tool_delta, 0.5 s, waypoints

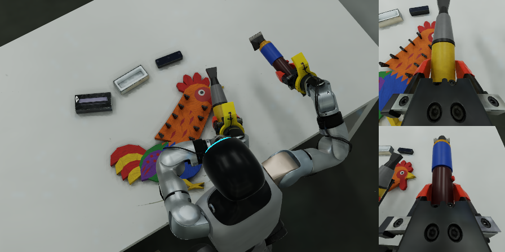R 278 1530 831, -46 57 67, 83 1 56, 39. L 100 1582 701, -18 65 74, 98 1 22, 47. Camera 1672, 0 92 39, 100 0 0

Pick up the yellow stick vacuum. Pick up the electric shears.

R500500500500500500461 L500555514500498499455
